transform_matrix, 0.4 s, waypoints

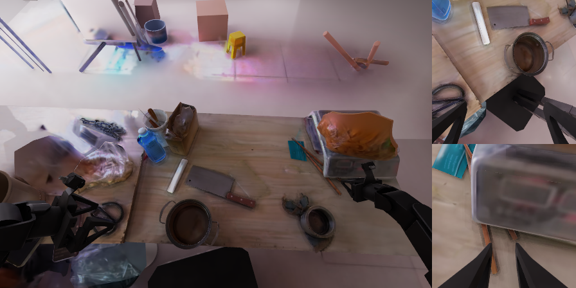R 423 -678 56, 60 -2 -80, -4 -100 0, 27. L 475 147 261, 6 -53 -84, -71 -62 34, 92. Base. Camera 354 -121 745, 46 -12 -88, -24 -97 1
right matrix: 0.796 -0.041 0.604 0.423 -0.035 -0.999 -0.022 -0.678 0.604 -0.004 -0.797 0.056; gripper: 0.027
left matrix: 0.706 -0.706 0.063 0.475 -0.574 -0.622 -0.533 0.147 0.415 0.340 -0.844 0.261; gripper: 0.092
base: 0.000 0.000 0.000

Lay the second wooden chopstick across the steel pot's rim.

right matrix: 0.796 -0.041 0.604 0.425 -0.035 -0.999 -0.022 -0.683 0.604 -0.004 -0.797 0.050
left matrix: 0.706 -0.705 0.064 0.475 -0.573 -0.622 -0.533 0.147 0.415 0.340 -0.844 0.261; gripper: 0.091
